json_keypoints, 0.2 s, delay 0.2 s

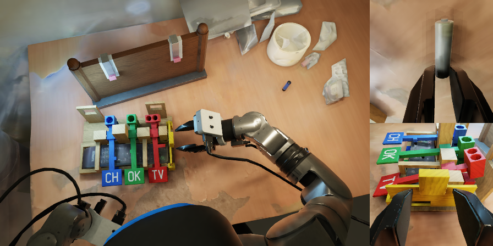R 265 -80 69, 32 87 -37, 94 -34 1, 40. L 175 172 14, -1 1 -100, -66 75 2, 13. Camera 90 -14 687, 32 -14 -94, -40 -92 0
{"right": {"points": [227.0, -184.3, 113.2, 236.9, -69.4, 68.6, 293.2, -89.6, 69.0]}, "left": {"points": [175.8, 170.1, 134.2, 163.7, 184.4, 14.5, 185.8, 159.4, 13.9]}}

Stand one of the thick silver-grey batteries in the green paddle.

{"right": {"points": [216.5, -191.3, 123.1, 224.7, -72.5, 89.3, 282.6, -89.4, 99.1]}, "left": {"points": [198.4, 166.3, 183.4, 191.2, 155.2, 63.7, 205.0, 140.9, 65.9]}}
